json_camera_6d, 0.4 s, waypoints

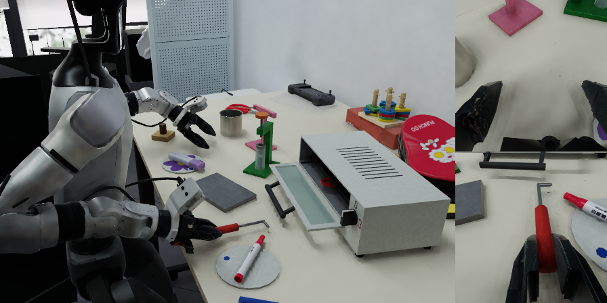R -24 154 817, 82 20 54, 42 43 -80, 15. L -53 -36 1213, 79 60 9, -22 42 -88, 83. Camera 510, 0 -91 -42
{"right": {"position": [-0.024, 0.154, 0.817], "rotation": [0.395, -0.878, -0.270, 0.419, 0.433, -0.798], "gripper": 0.015}, "left": {"position": [-0.053, -0.036, 1.213], "rotation": [0.569, -0.680, -0.463, -0.222, 0.415, -0.882], "gripper": 0.083}}

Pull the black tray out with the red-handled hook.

{"right": {"position": [0.012, 0.096, 0.822], "rotation": [0.503, -0.621, -0.602, 0.355, 0.783, -0.511], "gripper": 0.000}, "left": {"position": [-0.053, -0.036, 1.213], "rotation": [0.569, -0.680, -0.463, -0.222, 0.415, -0.882], "gripper": 0.083}}
